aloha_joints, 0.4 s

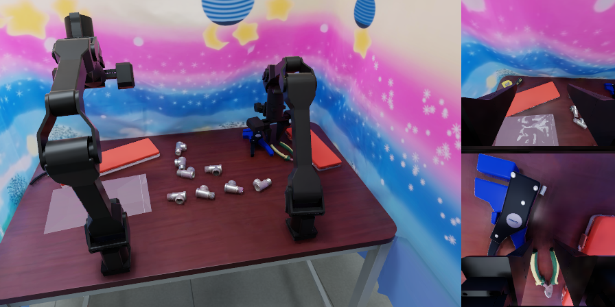R joints -8 127 98 -62 0 -18, 410 -290 22, -3 0 -100, 17 -99 0, 33. L joints 1 69 75 -44 1 1, 352 233 300, 78 0 -62, 0 -100 0, 86. Camera -549 80 676, 80 -18 -58, -22 -98 0
[0.023, 1.204, 1.301, -0.766, 0.020, 0.014, 1.00, -0.143, 2.216, 1.702, -1.083, 0.005, -0.316, 0.39]

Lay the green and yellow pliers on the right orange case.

[0.023, 1.204, 1.301, -0.766, 0.020, 0.014, 1.00, -0.143, 2.226, 1.683, -1.054, 0.005, -0.310, 0.39]
